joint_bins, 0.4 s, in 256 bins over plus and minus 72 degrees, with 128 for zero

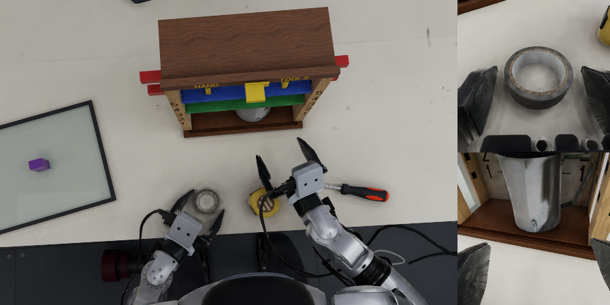R joints 1 -38 31 -36 32 9 -23, 264 -83 73, 92 33 -20, 33 -94 -5, 83. L joints 28 32 -19 -33 -8 3 -9, 178 70 13, 76 -55 -35, -58 -81 1, 69. Camera 138 26 831, 17 -1 -99, -8 -100 0

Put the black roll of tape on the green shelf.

176 108 123 131 114 88 159 255 128 128 128 128 128 128 128 214
